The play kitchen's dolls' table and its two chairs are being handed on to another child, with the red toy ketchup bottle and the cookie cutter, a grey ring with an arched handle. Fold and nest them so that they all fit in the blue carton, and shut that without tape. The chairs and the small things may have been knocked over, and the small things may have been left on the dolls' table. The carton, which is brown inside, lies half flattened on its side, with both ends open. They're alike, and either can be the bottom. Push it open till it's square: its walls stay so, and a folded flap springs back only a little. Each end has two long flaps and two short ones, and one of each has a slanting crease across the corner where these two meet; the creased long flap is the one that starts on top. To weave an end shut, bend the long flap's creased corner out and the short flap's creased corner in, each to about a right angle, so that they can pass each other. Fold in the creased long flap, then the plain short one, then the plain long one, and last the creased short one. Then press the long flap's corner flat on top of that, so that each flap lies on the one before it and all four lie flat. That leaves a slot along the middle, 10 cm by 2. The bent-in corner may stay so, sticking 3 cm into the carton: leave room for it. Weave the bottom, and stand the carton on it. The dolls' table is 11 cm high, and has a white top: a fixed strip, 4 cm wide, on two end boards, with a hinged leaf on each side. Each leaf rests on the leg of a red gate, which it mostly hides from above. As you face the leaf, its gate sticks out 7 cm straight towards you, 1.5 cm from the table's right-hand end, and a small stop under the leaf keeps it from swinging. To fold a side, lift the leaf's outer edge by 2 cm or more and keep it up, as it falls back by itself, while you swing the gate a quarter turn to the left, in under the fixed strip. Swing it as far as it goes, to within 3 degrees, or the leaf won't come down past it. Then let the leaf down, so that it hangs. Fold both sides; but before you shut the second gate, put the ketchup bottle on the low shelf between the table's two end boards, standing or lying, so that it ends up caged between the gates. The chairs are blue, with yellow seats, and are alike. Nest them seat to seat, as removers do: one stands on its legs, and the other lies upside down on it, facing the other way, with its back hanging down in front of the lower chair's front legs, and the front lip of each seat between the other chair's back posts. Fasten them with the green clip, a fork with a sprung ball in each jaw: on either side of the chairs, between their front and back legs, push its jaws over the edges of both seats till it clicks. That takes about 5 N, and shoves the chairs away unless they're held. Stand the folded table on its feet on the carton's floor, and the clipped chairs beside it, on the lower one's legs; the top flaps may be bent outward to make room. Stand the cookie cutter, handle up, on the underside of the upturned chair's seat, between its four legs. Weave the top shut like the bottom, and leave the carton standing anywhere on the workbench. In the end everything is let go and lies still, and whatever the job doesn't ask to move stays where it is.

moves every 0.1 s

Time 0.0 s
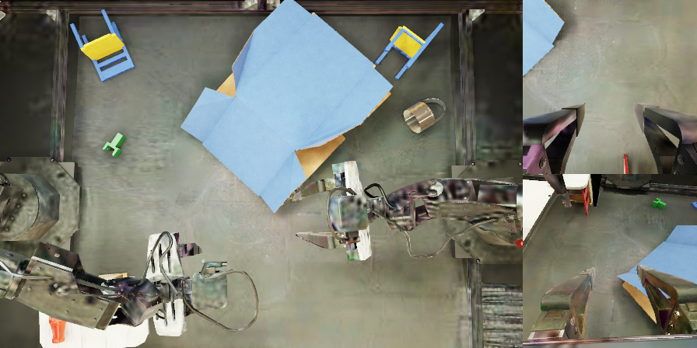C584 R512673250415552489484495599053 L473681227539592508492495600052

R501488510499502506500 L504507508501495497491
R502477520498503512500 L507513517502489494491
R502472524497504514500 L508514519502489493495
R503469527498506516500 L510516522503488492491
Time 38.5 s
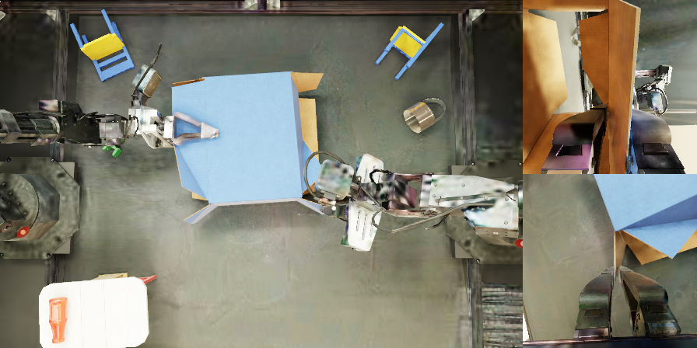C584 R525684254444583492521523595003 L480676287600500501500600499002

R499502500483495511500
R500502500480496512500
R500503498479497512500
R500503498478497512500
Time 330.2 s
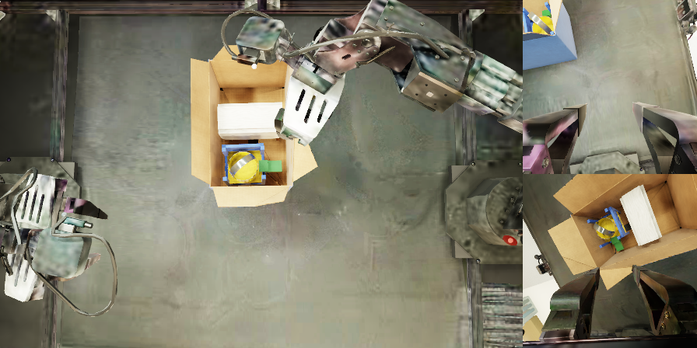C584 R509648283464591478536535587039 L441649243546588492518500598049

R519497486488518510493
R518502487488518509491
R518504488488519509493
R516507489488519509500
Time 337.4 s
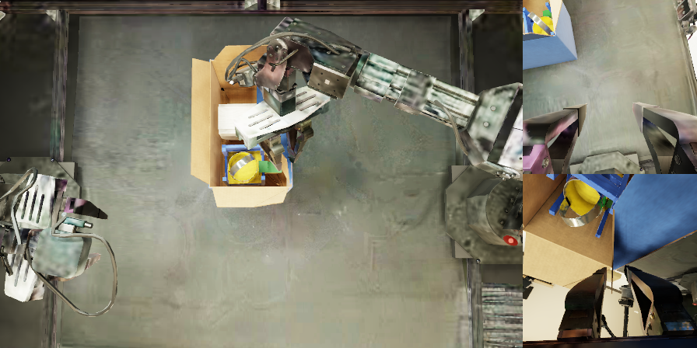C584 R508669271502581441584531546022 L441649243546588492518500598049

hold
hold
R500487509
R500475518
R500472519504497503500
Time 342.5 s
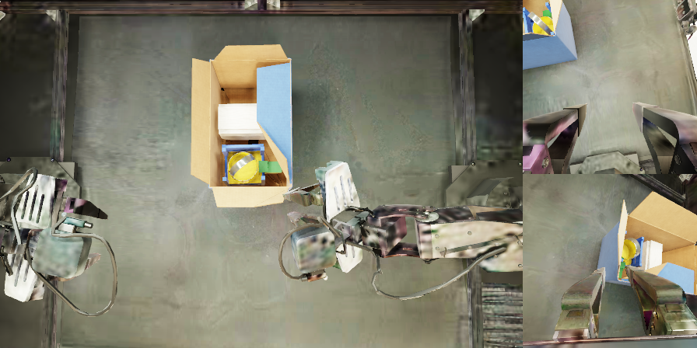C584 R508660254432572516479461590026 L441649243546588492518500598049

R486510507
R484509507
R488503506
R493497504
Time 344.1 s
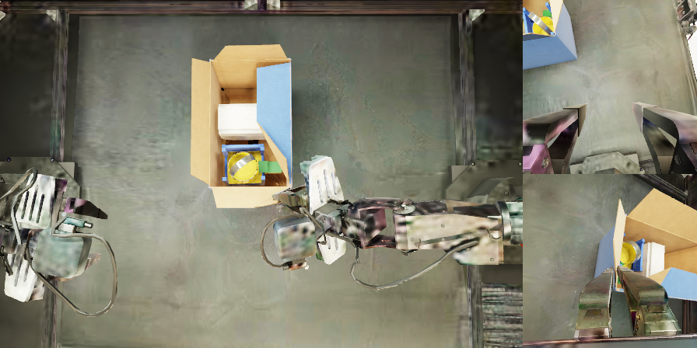C584 R504663257433573515479462590003 L441649243546588492518500598049

R499501497494488491500
R499501499490486488500
R499501500489487487500
R499502499488487486500
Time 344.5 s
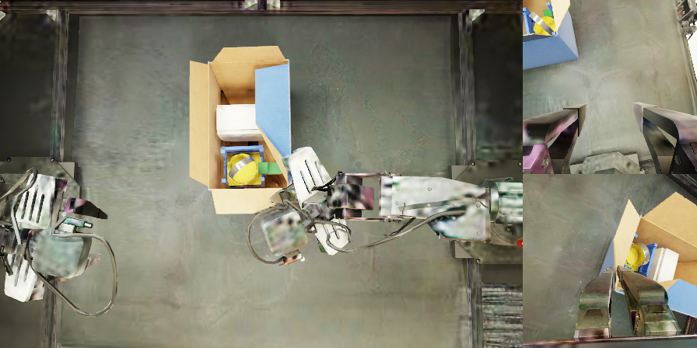C584 R503663256443582497458474587003 L441649243546588492518500598049

R500504499488487485500
R499503499489487484500
R500504499489487483500
R500504499489487483500
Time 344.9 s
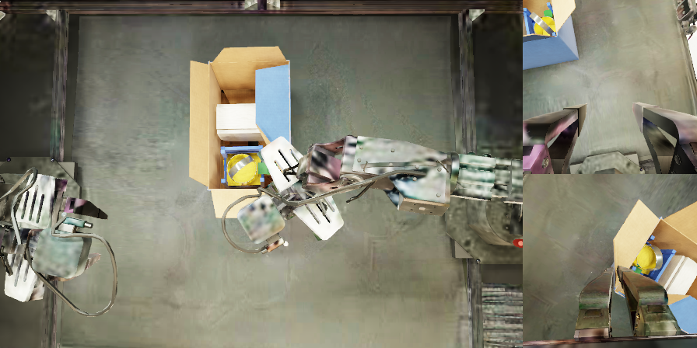C584 R502664255463590479441494580003 L441649243546588492518500598049

R500504500490488483500
R500504500490489482500
R500504500490489482500
R501504501489489481500
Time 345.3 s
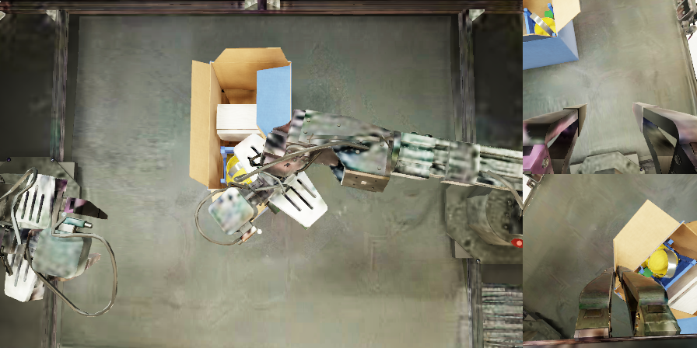C584 R502666254487593466432517571003 L441649243546588492518500598049

R501504501489490481500
R501504502490491481500
R501504502490491481500
R502502502493494488500
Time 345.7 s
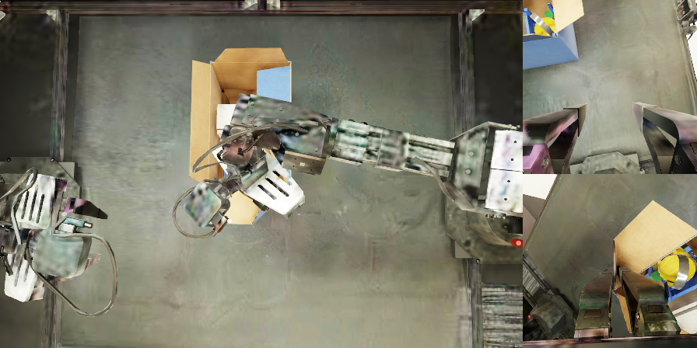C584 R501668254512589456432540561003 L441649243546588492518500598049

R502501502496497494500
R502500502
R503499502
R503499502499499500519
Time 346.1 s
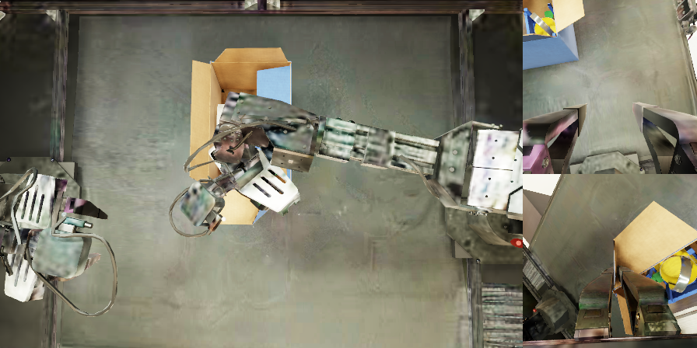C584 R501668254515588455432543560006 L441649243546588492518500598049

R503499502499499500519
R503499502499500500512
R502499501
R502499500
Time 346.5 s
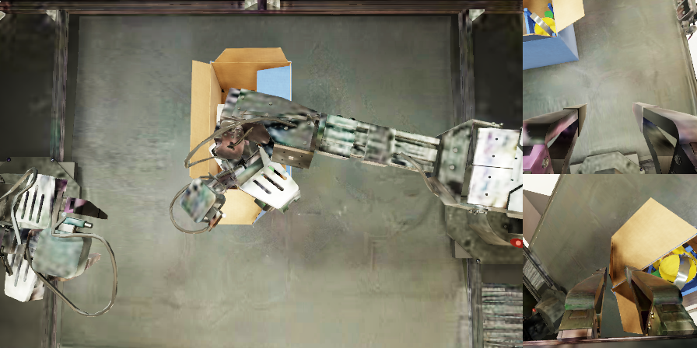C584 R501668255515588454432543560021 L441649243546588492518500598049

R502499499
R502499499
R501499499
hold
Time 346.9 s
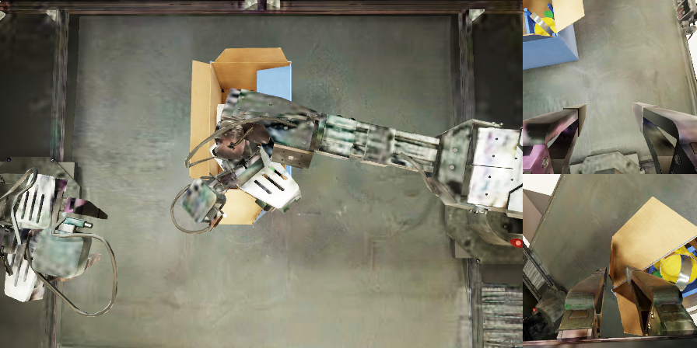C584 R501668255516587454432543559021 L441649243546588492518500598049

R500498500
R500498500
R500498500
R500498500
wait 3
L494495513
L487490525
L482487535
L486485538
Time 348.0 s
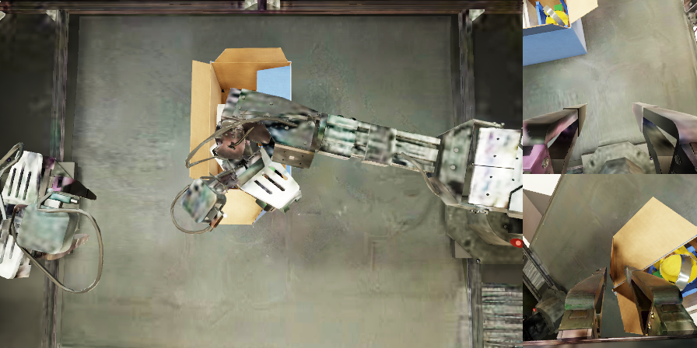C584 R501668255515587454432543559021 L437647251545589492520499598049

L490486538499498500500
L493486539
L501489538499499501492
L508492538499499501492
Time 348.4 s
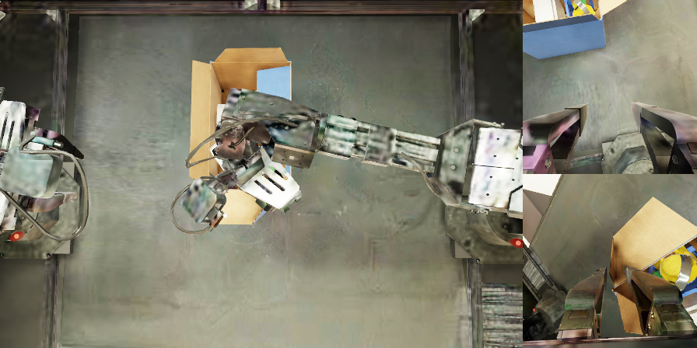C584 R501668255515587454432543559021 L435643266544589493518498598045

L513493537499500500495
L517495536499500500491
L521497535499499500492
L524497534499499499495
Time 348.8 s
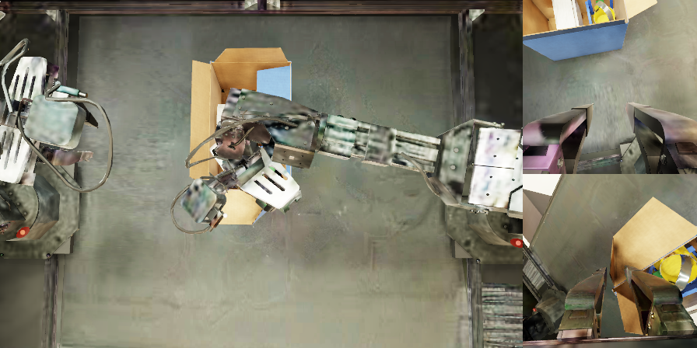C584 R501668254515587454432543559021 L441643279542590492519499598035

L524497534499500499492
L524496536500500499492
L524496536
L525495535500499498492
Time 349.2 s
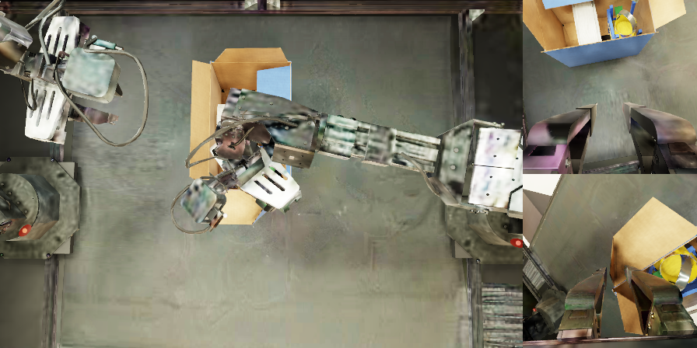C584 R501668254515587454432543559021 L449643291542591492519500598026

L524496535500499499492
L524496535
L524495535501500499492
L523495535501500498492
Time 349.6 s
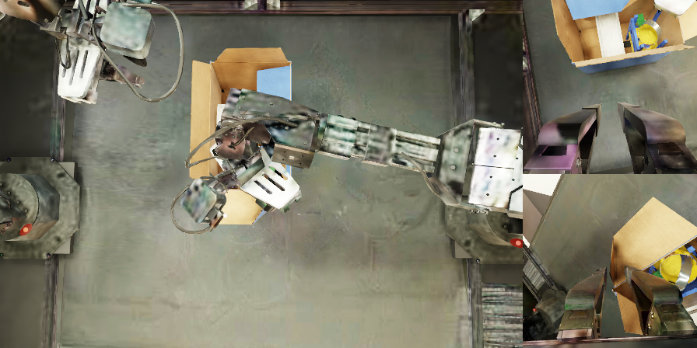C584 R501668254515587454432543559021 L458644304541591492519500598015

L523495535
L524495535500500499494
L524495533500500499495
L524496532
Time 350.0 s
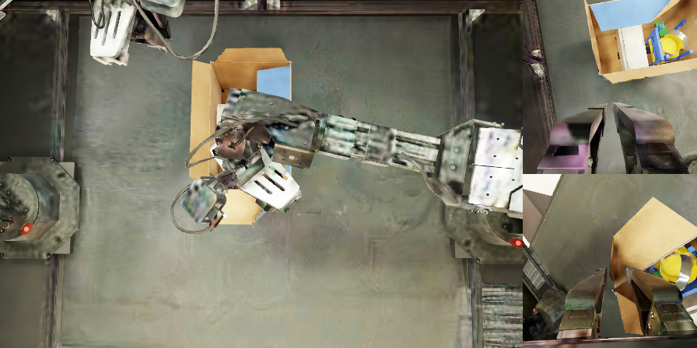C584 R501668254515587454432543559021 L466645316540591491519501598006

L527500527501500498494
L530504523501500498494
L532506519
L533511511
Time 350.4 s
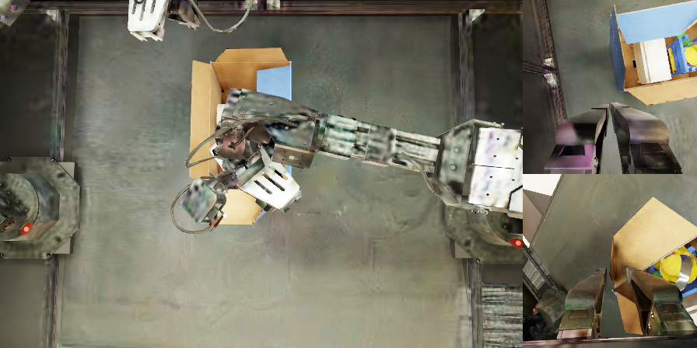C584 R501668254515587454432543559021 L476650325540591491519502598000

L534513503
L534515500502500499500
L533515497
L532515496
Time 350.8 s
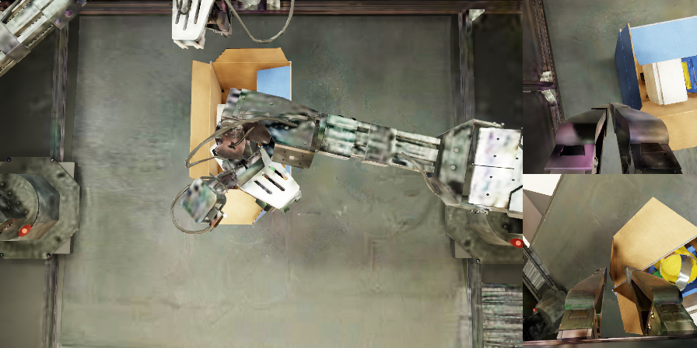C584 R501668254515587454432543559021 L488660326539592491519501598000

L532515495
L521505483
L510495471
L502492463
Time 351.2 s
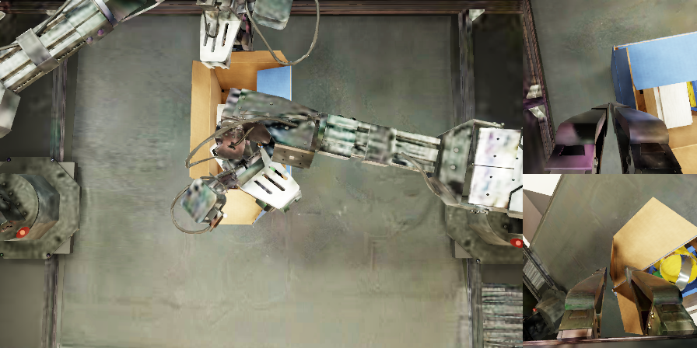C584 R501668254515587454432543559021 L495667320538592492519501598000

L499490461501500497500
L499497463
L499506464
L500511472
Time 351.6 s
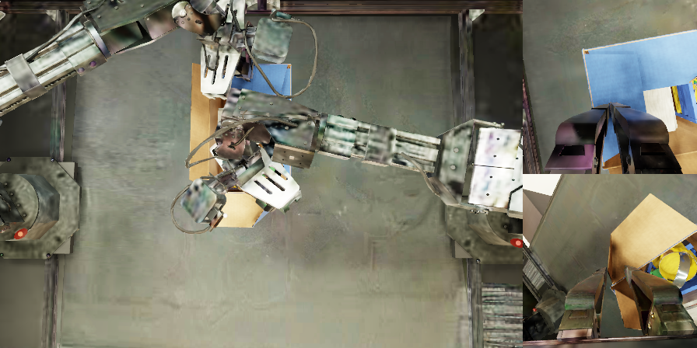C584 R501668254515587454432543559022 L495670310539592493518500598000

L500513480
L499507487
L498505488
L497484489
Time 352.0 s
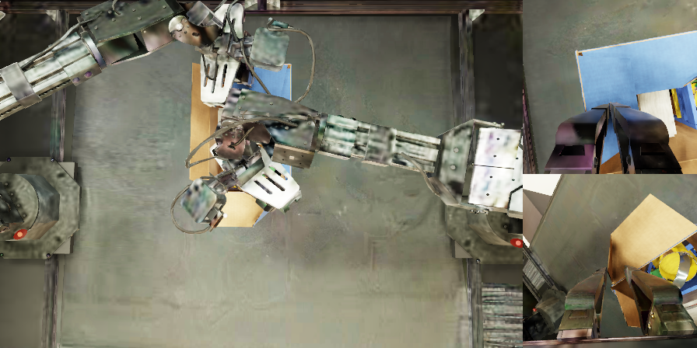C584 R501668254515587454432543559022 L495671309542591494517498598000

L496465490
L492447503499503498500
L489433521500502494500
L484428534500500492500
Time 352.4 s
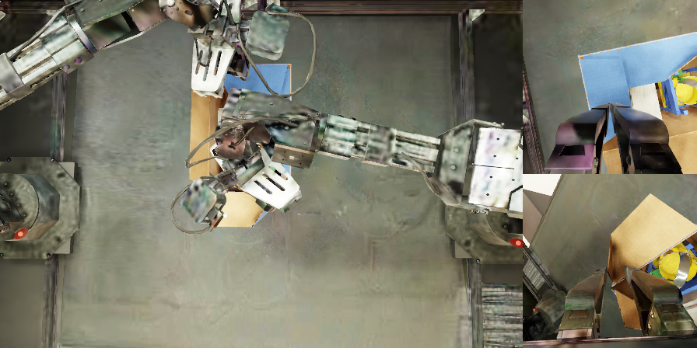C584 R501668254515587454432543559022 L493658310540591490521502598000

L482425538500500491500
L472432530500501491500
L462441522499501491500
L457460506500501492500
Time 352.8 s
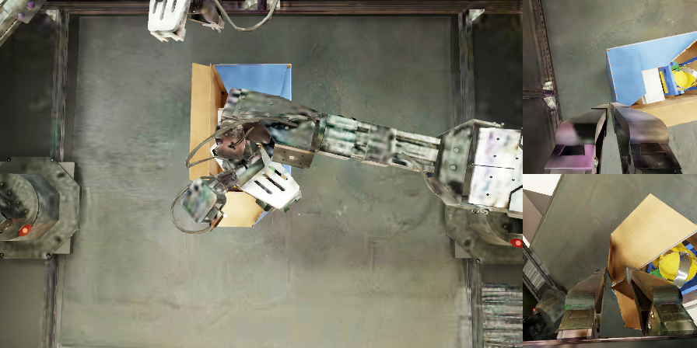C584 R501668254515587454432543559022 L483641322547588488521503598000

L456471494501501492500
L457483484501501493500
L470488486500501494500
L479501483500500494500
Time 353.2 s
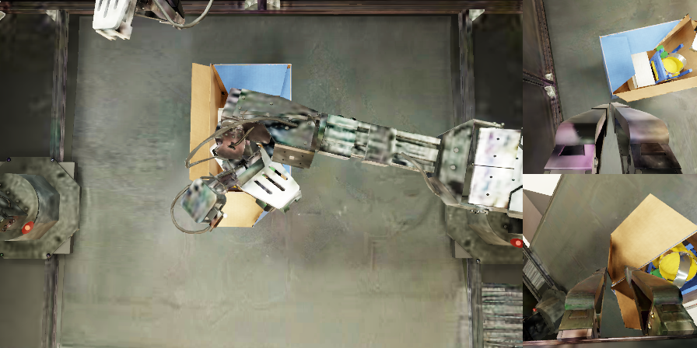C584 R501668254515587454432543559022 L471638319551585487523501597000

L483514477500500494500
L484520472500501494500
L489512479500501495500
L495515480499500495500
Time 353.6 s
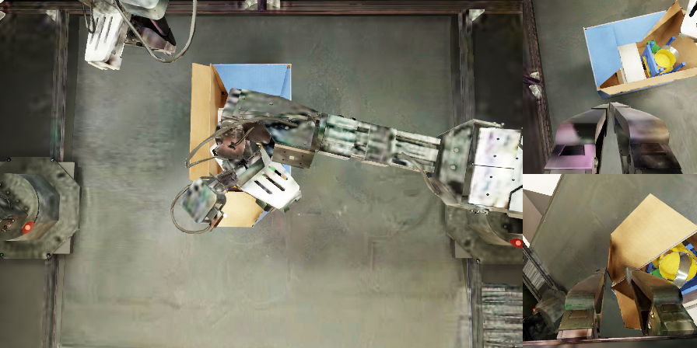C584 R501668254515587454432543559022 L467646312555582486524501597000

L499521477499500495500
L500524475500501495500
L501518478500501496500
L501514480500501496500
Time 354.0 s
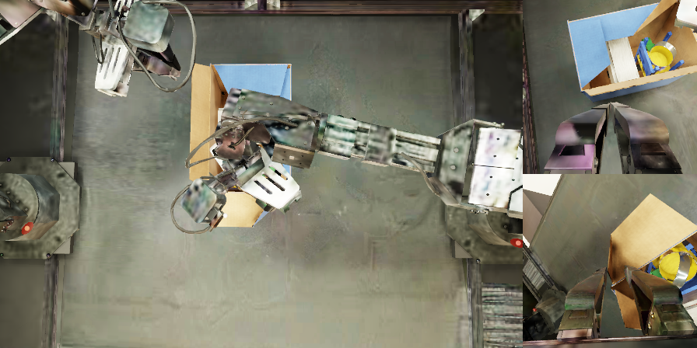C584 R501668254515587454432543559022 L467655306557581485524501597000

L501513482500500496500
L501511483500501496500
L500509486500501497500
L500506488
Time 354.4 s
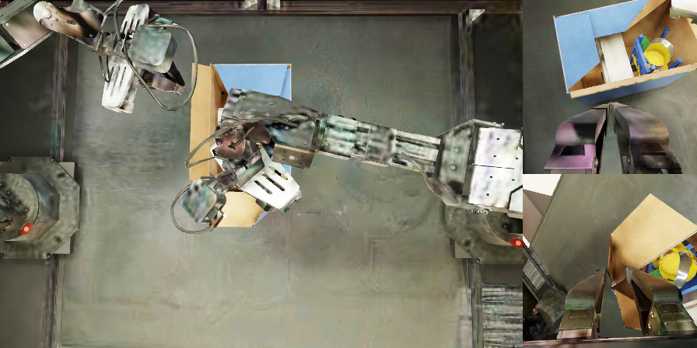C584 R501668254515587454432543559022 L468661302559579485525500597000

L500504489
L500503490
L500502491500500497500
L500502491500500497500
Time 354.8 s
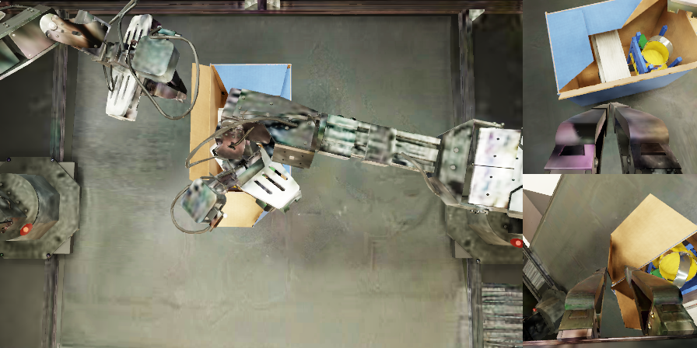C584 R501668254515587454432543559022 L468664300559579485525500597000

L500501491500500497500
L500500492
L499497494
L499496495
